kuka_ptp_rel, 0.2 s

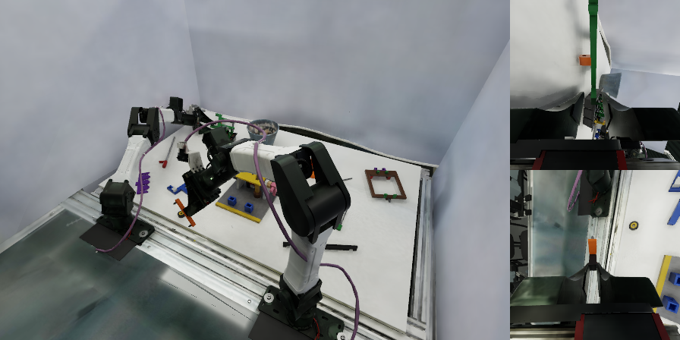R joints 62 90 66 -33 -42 -12, 66 55 144, -41 67 -62, 89 13 -44, 14. L joints 22 163 136 -11 61 -51, 623 390 35, 69 -66 -30, 16 -26 95, 39. Camera -290 -340 692, 68 37 -63, 47 -88 -1

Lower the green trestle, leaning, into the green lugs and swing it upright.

R: GRIP(0.0)
L: PTP_REL {A1 -0.13, A2 -0.29, A3 -0.93, A4 1.11, A5 -0.36, A6 -0.54}
L: GRIP(0.0)
